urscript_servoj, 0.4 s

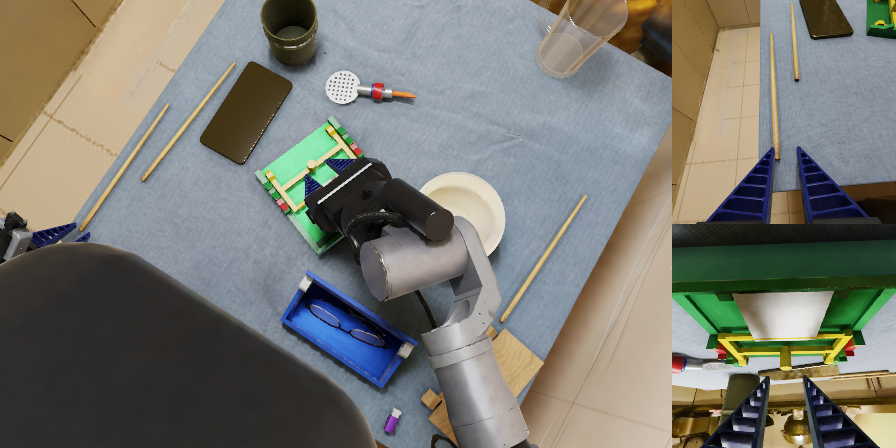R joints -29 -21 45 -92 -43 49 65, 345 80 53, 22 58 -78, -93 36 0, 34. L joints 50 52 -33 -103 -115 37 -59, 84 342 31, 80 -3 -60, -5 -100 -1, 24. Camera 167 -56 904, 14 9 -99, 52 -85 0
servoj([-0.5013, -0.3711, 0.7833, -1.5982, -0.7539, 0.8559, 1.1412]) # right
rq_move(170) # right
servoj([0.8802, 0.9122, -0.5750, -1.7968, -2.0081, 0.6387, -1.0322]) # left
rq_move(195) # left

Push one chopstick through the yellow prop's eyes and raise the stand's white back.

servoj([-0.5039, -0.3728, 0.7860, -1.5982, -0.7551, 0.8537, 1.1441]) # right
rq_move(169) # right
servoj([0.8921, 0.9089, -0.5575, -1.7986, -1.9726, 0.6312, -1.0374]) # left
rq_move(191) # left
